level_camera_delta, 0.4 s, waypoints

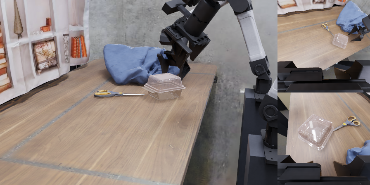R 143 379 1411, -36 74 -57, -85 0 53, 74. L 146 215 1015, -41 78 47, 63 -13 77, 74. Camera 419, 0 30 95, 100 1 0

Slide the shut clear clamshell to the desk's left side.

R503505499499500498500 L499505497498500498501
